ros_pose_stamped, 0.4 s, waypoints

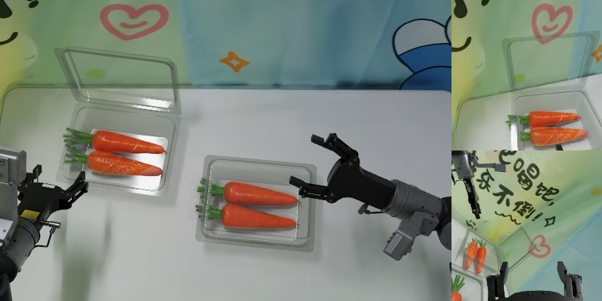R 425 -83 238, 42 89 18, 60 -43 67, 70. L 463 332 153, 78 -19 -59, -26 -97 -3, 70. Camera 174 66 988, 35 -3 -94, -8 -100 0
right_pose: {position: {x: 0.4252, y: -0.0833, z: 0.2377}, orientation: {x: -0.377, y: -0.517, z: -0.755, w: 0.143}}
right_gripper: {position: 0.0704}
left_pose: {position: {x: 0.4634, y: 0.3319, z: 0.1534}, orientation: {x: 0.884, y: -0.122, z: 0.448, w: 0.045}}
left_gripper: {position: 0.0704}

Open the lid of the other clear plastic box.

right_pose: {position: {x: 0.3891, y: -0.0942, z: 0.2405}, orientation: {x: -0.242, y: -0.590, z: -0.769, w: 0.042}}
